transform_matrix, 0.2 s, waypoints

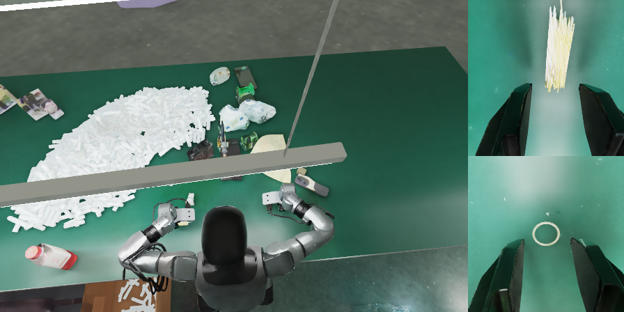R 249 -226 27, -2 1 -100, 100 -8 -2, 32. L 201 228 25, 1 -1 -100, -100 -8 -1, 33. Camera -86 -12 1072, 50 -2 -87, -5 -100 -1
right matrix: 0.075 0.997 -0.017 0.249 0.997 -0.075 0.008 -0.226 0.007 -0.018 -1.000 0.027; gripper: 0.032
left matrix: 0.080 -0.997 0.010 0.201 -0.997 -0.080 -0.006 0.228 0.007 -0.009 -1.000 0.025; gripper: 0.033

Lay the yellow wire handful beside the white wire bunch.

right matrix: 0.069 0.997 -0.018 0.249 0.998 -0.069 -0.001 -0.226 -0.002 -0.017 -1.000 0.017; gripper: 0.033
left matrix: 0.071 -0.997 0.005 0.200 -0.997 -0.071 0.005 0.220 -0.005 -0.005 -1.000 0.014
